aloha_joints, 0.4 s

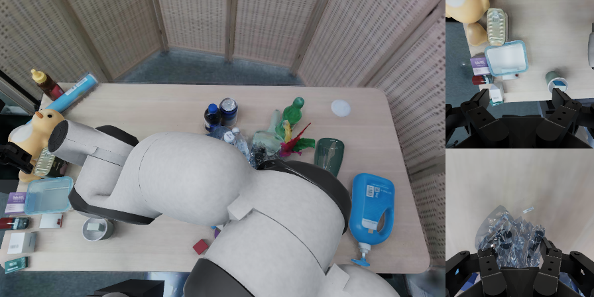R joints 33 38 22 -100 -32 114 -74, 407 171 68, 4 -39 -92, 98 18 -3, 54. L joints 3 -20 22 -139 12 111 -25, 348 447 280, -17 0 -98, -3 -100 0, 85. Camera 192 -26 854, 36 -1 -93, 3 -100 2
[0.054, -0.342, 0.387, -2.429, 0.217, 1.940, -0.441, 1.00, 0.571, 0.666, 0.380, -1.754, -0.565, 1.997, -1.297, 0.64]

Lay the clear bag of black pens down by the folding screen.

[0.054, -0.342, 0.387, -2.429, 0.217, 1.940, -0.441, 1.00, 0.622, 0.812, 0.333, -1.636, -0.624, 2.007, -1.237, 0.17]
